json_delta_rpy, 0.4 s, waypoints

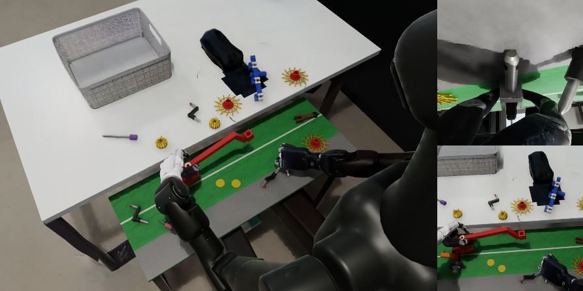R 406 -136 -117, 65 -15 -75, 28 96 5, 24, tips 1 89 167, -1 132 183, -14 93 121, -32 100 124, -51 106 119. L 463 171 17, 5 -70 -71, 100 7 1, 16, tips -4 103 162, -4 145 167, 12 111 112, 28 109 113, 48 110 110. Camera -14 345 882, 48 -26 -84, -47 -88 0

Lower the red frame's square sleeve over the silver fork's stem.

{"right": {"position": {"x": 0.6, "y": -0.5, "z": 6.4}, "rotation": {"roll": 0.0, "pitch": -0.1, "yaw": -0.1}, "grip": 0.00, "index": {"index_x": 0.0, "index_y": -0.3, "index_z": -0.1}}, "left": {"position": {"x": -0.2, "y": 0.0, "z": 0.0}, "grip": 0.00, "index": {"index_x": 0.0, "index_y": -0.2, "index_z": -0.1}}}
